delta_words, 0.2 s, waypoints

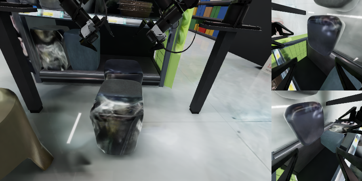R 47 140 644, -66 74 13, -74 -67 3, 98. L -134 142 614, 61 75 26, -72 66 -20, 98. Camera 385, 5 53 84, 100 -9 0

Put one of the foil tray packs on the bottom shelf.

R right 3 down 31 away 17 tipnear 2 cw 4 tipleft 1 L left 4 down 30 away 18 tipnear 1 ccw 9 tipright 2
